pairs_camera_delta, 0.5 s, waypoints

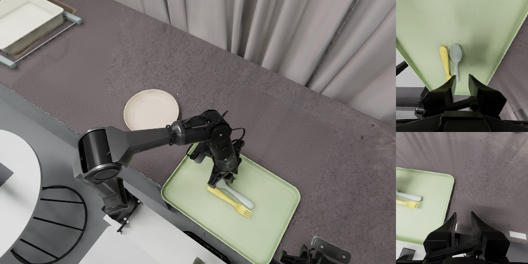R 285 305 643, 26 -16 95, 91 36 -19, 29. L 100 129 751, 27 64 72, 57 -71 41, 26. Camera 802, 0 -46 -89

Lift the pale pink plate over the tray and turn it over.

R: position x=+0 y=+0 z=+0 grip=+1 | L: position x=-135 y=-106 z=+40 rotation rx=+19.9 ry=-1.3 rz=-13.3 grip=+1
